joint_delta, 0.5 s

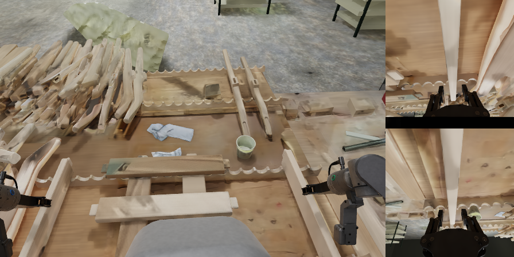R joints 102 88 -91 -118 -35 -54 60, 413 -358 136, 49 0 -87, -1 100 -1, 40. L joints -36 105 31 -110 54 -60 -26, 405 448 133, 48 0 -88, -1 100 0, 41. Camera -45 20 790, 76 -3 -65, -4 -100 0

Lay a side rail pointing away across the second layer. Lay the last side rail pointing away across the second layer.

R468509472489417536432489 L502500556489553552537489
